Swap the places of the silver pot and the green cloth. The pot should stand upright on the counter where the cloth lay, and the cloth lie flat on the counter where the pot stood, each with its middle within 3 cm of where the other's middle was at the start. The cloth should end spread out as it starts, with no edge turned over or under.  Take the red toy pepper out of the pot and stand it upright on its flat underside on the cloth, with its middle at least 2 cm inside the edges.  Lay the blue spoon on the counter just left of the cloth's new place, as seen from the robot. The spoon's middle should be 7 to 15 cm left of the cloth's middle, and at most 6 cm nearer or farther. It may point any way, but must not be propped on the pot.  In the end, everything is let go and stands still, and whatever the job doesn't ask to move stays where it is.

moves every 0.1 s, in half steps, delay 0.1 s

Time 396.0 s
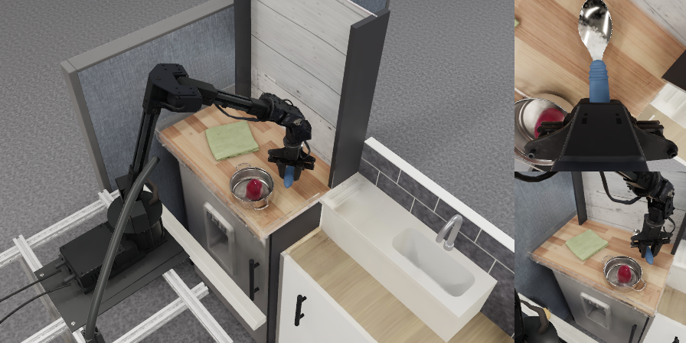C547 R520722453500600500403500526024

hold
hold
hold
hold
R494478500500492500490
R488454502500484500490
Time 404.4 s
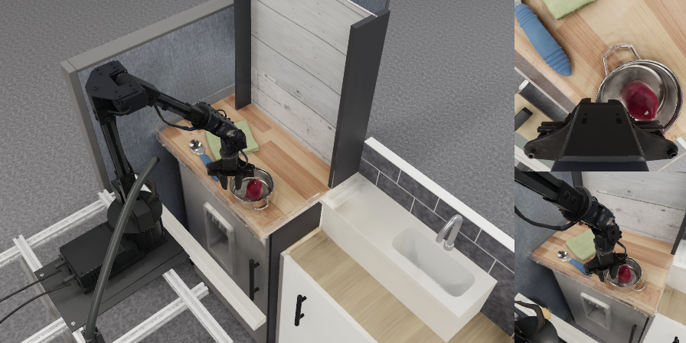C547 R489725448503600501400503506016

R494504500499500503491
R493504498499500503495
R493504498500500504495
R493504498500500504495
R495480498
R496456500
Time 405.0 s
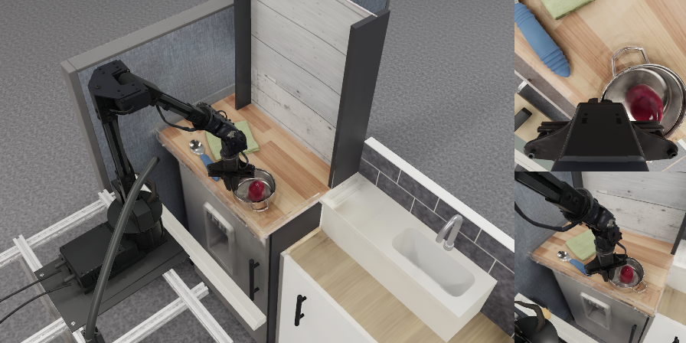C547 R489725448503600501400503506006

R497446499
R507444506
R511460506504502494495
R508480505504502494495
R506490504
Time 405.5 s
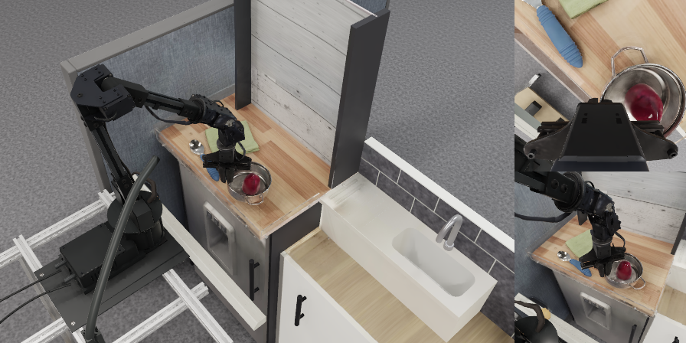C547 R486718447499600499400499507006

R508490503
R508490503
R505492502
R505494502
R503496501
R503496501
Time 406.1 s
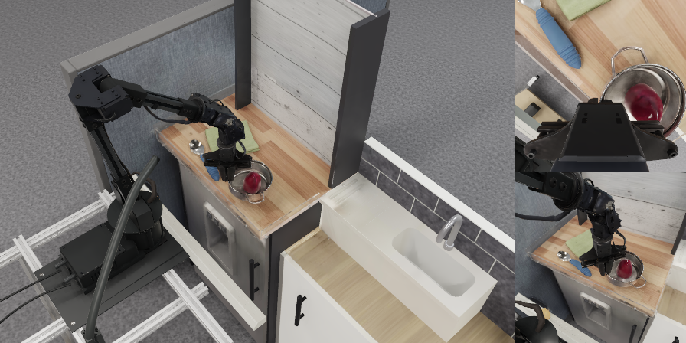C547 R487717447500600500400500507006

hold
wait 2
R525504514498506501495
R552506529498512501495
R541508523498506501495
R538512522499508503495
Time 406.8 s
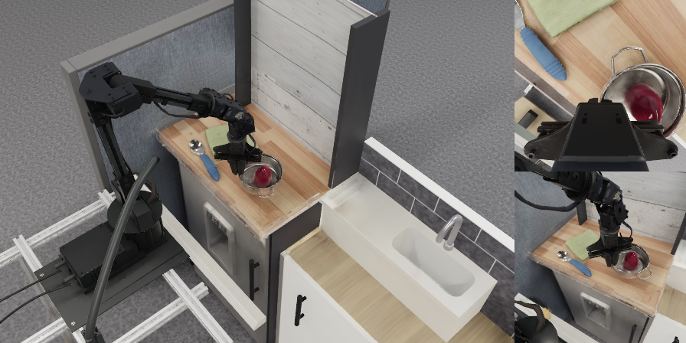C547 R493716451502600501401501512006

R552512529499512503495
R566514537498512501495
R540516521497508503495
R541514523499508503495
R551512527499512503495
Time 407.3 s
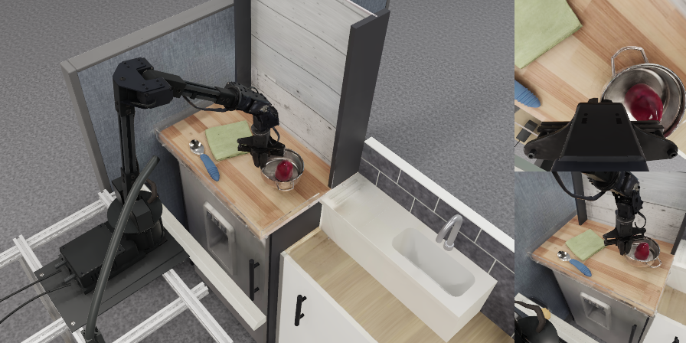C547 R505717458501600501402501520006

R557512532498512501495
R541514523499508503495
R528522517499506503495
R521528511
R515530511499504503495
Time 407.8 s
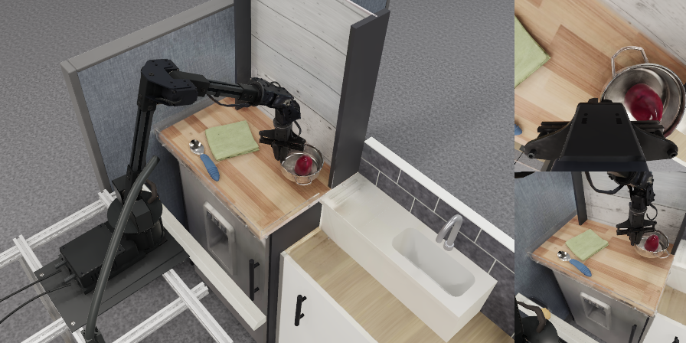C547 R516719465501600501404501529006

R514524508
R510518505
R505518502
R501520504
R501520502
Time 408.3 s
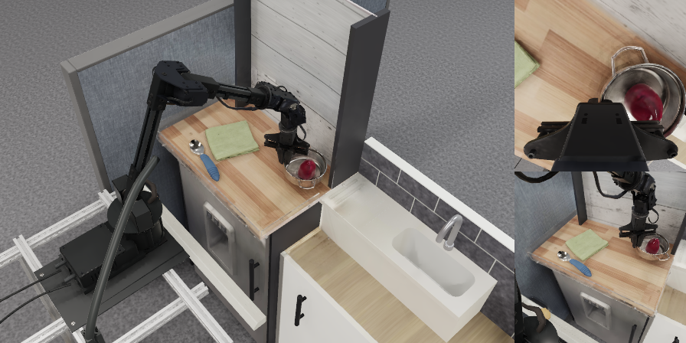C547 R518723466499600500405499530006

R501522502
R498522501
R498518501498500501516
R496516500498500501516
R495514498499500503513
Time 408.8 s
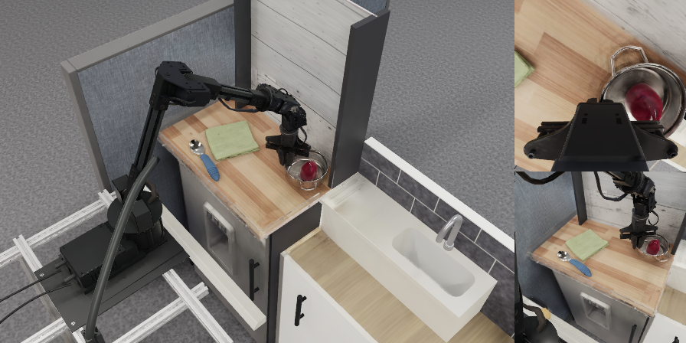C547 R519725466501600501405501531013

R496510500
R496510500
R496510500
R498508501
R498506501
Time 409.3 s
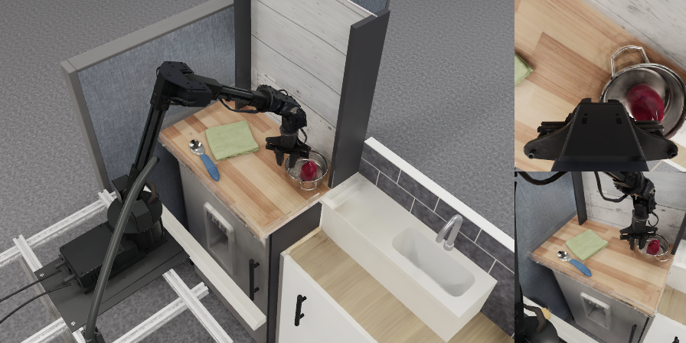C547 R519726466501600500405500531021

hold
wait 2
R503482503
R509462507
R505438507
R501420508
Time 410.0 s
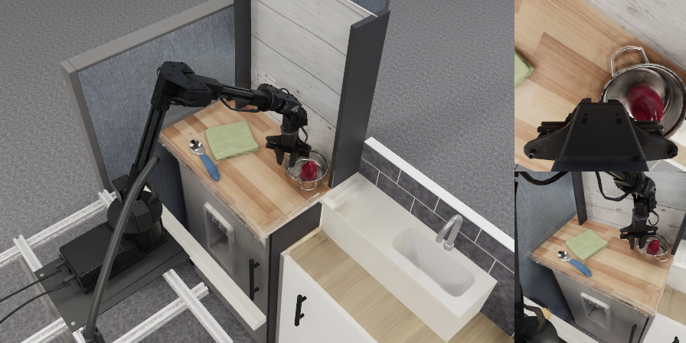C547 R519724466499600499405499531021

R476436522500498496530
R453462535502496495530
R442480539499492498518
R438490539500494500500
R436494540
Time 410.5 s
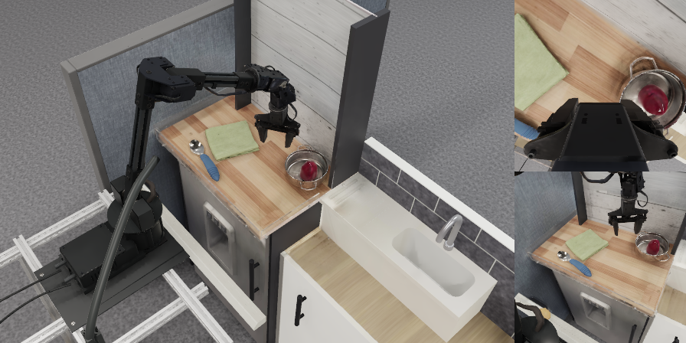C547 R511714472500600500405500530050

R435494538500494500500
R437492541501492497500
R435494542
R436494540
R446508533499494498500
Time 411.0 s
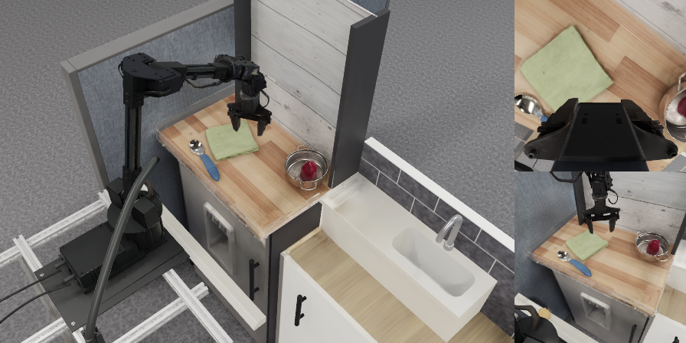C547 R496714481499600500404499528050

R457520527
R465522520
R472520515
R480516510498496501500
R489516504
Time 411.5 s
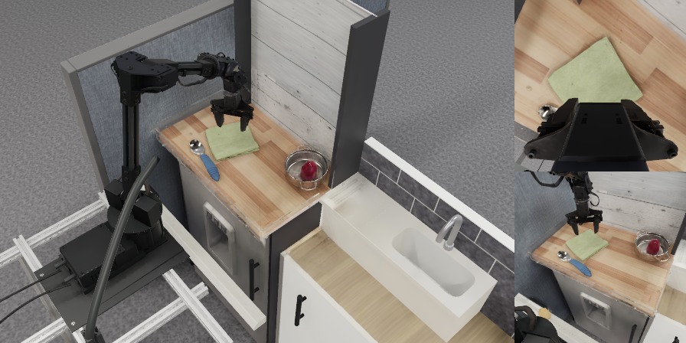C547 R487717487500600501404500527050

R494518502
R494518500
R494518500
R494518500
R496516501
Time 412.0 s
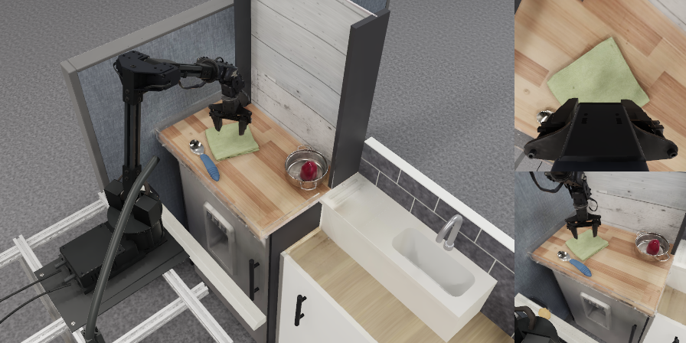C547 R486721488500600501403500526050

R496512501
R496506501
R496502500
R496502500
R496502500
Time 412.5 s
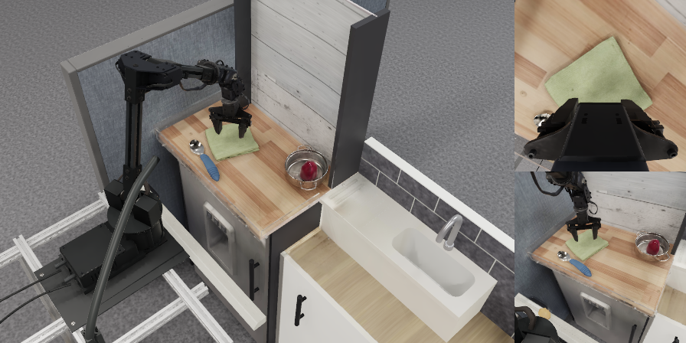C547 R486722488500600500403500525050

hold
hold
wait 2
R502514499
R502530499
R499536498
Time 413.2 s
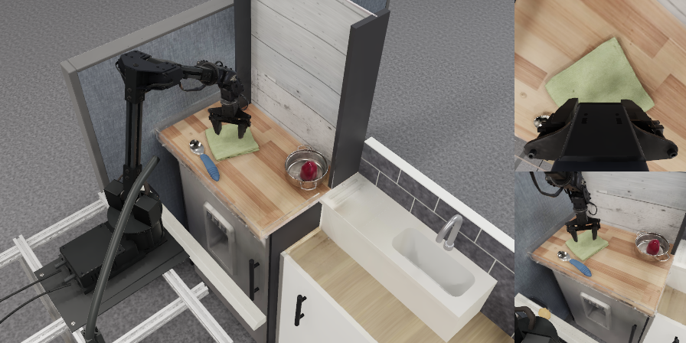C547 R486724488501600501403500525050

R499536496
R512520476
R524508452500496500500
R534508433
R539508418
